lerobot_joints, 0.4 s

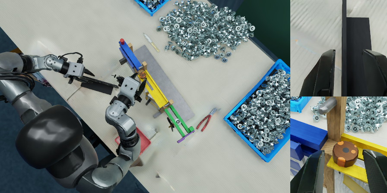R joints -54 -2 20 -29 72 69 -74, 328 24 196, 89 25 -37, 27 -96 -1, 32. L joints -45 106 -89 -13 -60 -31 -27, 199 188 67, 40 -68 -61, -87 -50 -1, 23. Camera 201 -133 1013, 11 12 -99, 72 -69 0
{"right_j1.pos": -54.4, "right_j2.pos": -1.8, "right_j3.pos": 19.5, "right_j4.pos": -28.7, "right_j5.pos": 71.7, "right_j6.pos": 69.2, "right_j7.pos": -74.4, "right_grip.pos": 39, "left_j1.pos": -44.8, "left_j2.pos": 106.5, "left_j3.pos": -89.3, "left_j4.pos": -13.5, "left_j5.pos": -59.8, "left_j6.pos": -30.7, "left_j7.pos": -26.6, "left_grip.pos": 28}

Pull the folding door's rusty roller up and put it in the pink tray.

{"right_j1.pos": -54.4, "right_j2.pos": -3.4, "right_j3.pos": 21.8, "right_j4.pos": -25.5, "right_j5.pos": 66.1, "right_j6.pos": 65.4, "right_j7.pos": -68.6, "right_grip.pos": 40, "left_j1.pos": -44.8, "left_j2.pos": 106.5, "left_j3.pos": -89.3, "left_j4.pos": -13.5, "left_j5.pos": -59.8, "left_j6.pos": -30.7, "left_j7.pos": -26.6, "left_grip.pos": 29}
